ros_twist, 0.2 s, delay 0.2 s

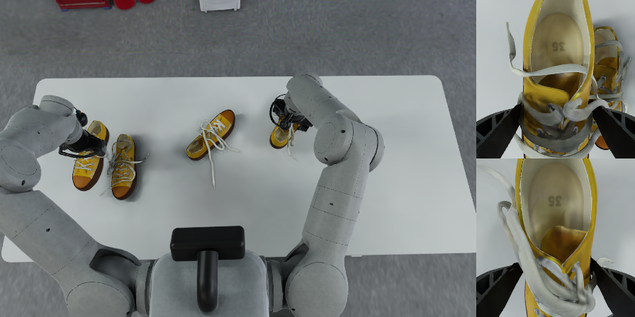R 535 -254 78, 11 -1 -99, 58 82 5, 79. L 419 418 114, 0 1 -100, -14 -99 -1, 79. Camera 14 -42 1157, 34 -2 -94, -2 -100 2

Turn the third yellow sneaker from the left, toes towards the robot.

right_twist: {linear: {x: 0.000, y: 0.000, z: 0.000}, angular: {x: 0.00, y: 0.00, z: 0.00}}
right_gripper: {position: 0.037}
left_twist: {linear: {x: 0.003, y: -0.006, z: 0.002}, angular: {x: -0.04, y: -0.01, z: -0.02}}
left_gripper: {position: 0.038}
